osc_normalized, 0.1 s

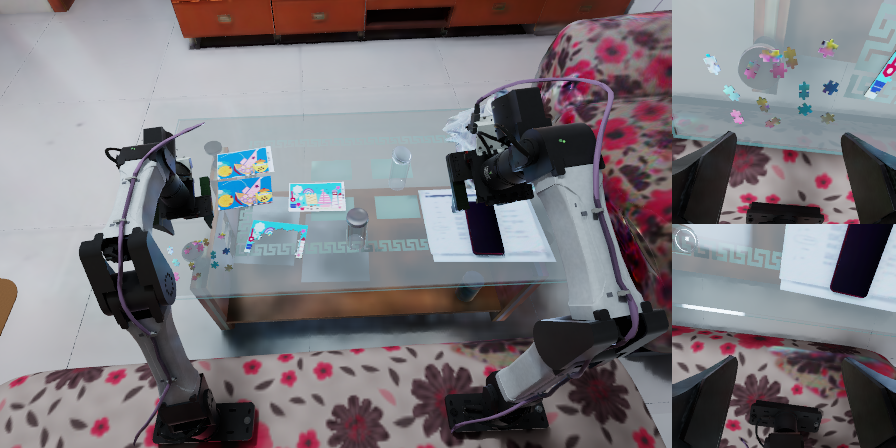R 326 -253 287, 48 7 -87, 15 -99 0, 85. L 411 364 115, 22 3 -97, 16 -99 0, 86. Camera -110 26 879, 56 -1 -83, -3 -100 -1

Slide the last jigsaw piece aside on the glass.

done
